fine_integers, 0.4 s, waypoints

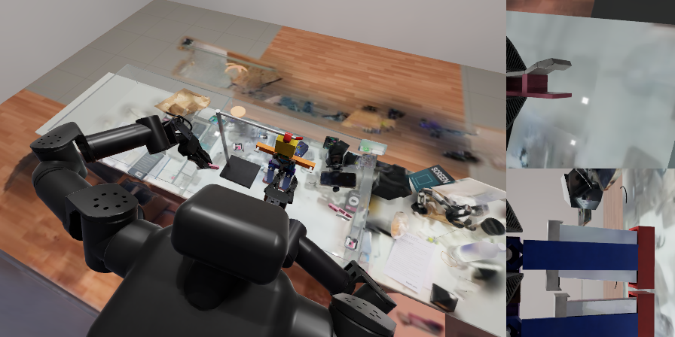R 434 -30 163, 95 -5 -32, 5 100 -2, 36. L 402 333 62, 4 -47 -88, 97 24 -8, 20. Camera 22 -66 894, 46 21 -86, 41 -91 0
43368,-3011,16279,329,18998,-460,3636,40212,33317,6152,16760,21927,-5145,1992

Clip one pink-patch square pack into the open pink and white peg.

39448,-4439,16026,1118,19549,118,6502,36683,23253,10107,15756,22157,-6346,0
